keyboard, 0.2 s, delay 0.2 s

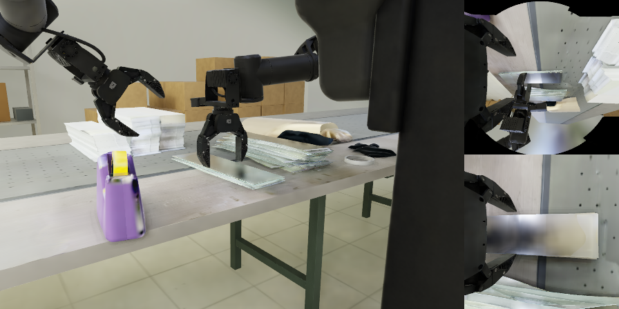R -20 248 926, 0 100 0, 79 0 62, 106. L -189 101 846, 63 63 46, 50 -78 37, 108. Camera 254, 0 22 98, 100 0 0

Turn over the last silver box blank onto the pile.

R> d8 r25 w5 k2 j3 z2
